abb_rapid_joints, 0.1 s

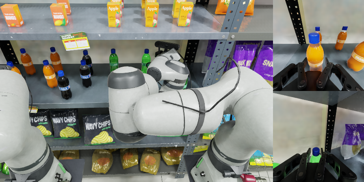R joints -89 -94 114 -136 23 204 82, 654 -242 149, 89 -41 -18, -41 -91 0, 43. L joints -71 -82 125 -137 27 207 70, 541 603 63, 92 -4 -39, -4 -100 0, 71. Camera -328 13 690, 76 -5 -64, -5 -100 2
T_ROB_R: MoveAbsJ [-88.6,-94.4,113.6,-136.2,22.7,203.7,81.6], vmax, fine, tool0;
T_ROB_R: g_MoveTo 42.9;
T_ROB_L: MoveAbsJ [-71.3,-81.8,124.6,-137.0,27.2,207.1,69.8], vmax, fine, tool0;
T_ROB_L: g_MoveTo 71.1;

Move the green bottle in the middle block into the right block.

T_ROB_R: MoveAbsJ [-88.8,-93.9,113.3,-136.7,22.6,204.4,81.6], vmax, fine, tool0;
T_ROB_R: g_MoveTo 50.4;
T_ROB_L: MoveAbsJ [-71.7,-81.5,124.4,-137.2,26.9,208.2,69.5], vmax, fine, tool0;
T_ROB_L: g_MoveTo 88.2;
